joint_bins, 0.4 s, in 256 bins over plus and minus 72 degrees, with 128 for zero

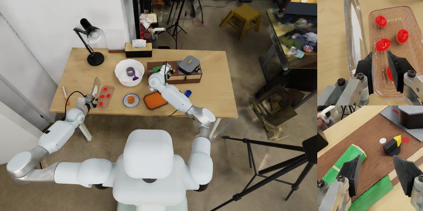R joints 8 76 -31 75 102 -5 84, 755 -85 185, 78 -24 -58, -46 -85 -27, 45. L joints -12 -1 63 -106 -85 18 -8, 563 422 81, 79 -10 -60, -19 -98 -8, 19. Camera -146 -24 1243, 50 -1 -87, 2 -100 2

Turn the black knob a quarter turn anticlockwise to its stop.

132 136 125 100 132 139 122 117 123 126 123 123 106 157 114 90
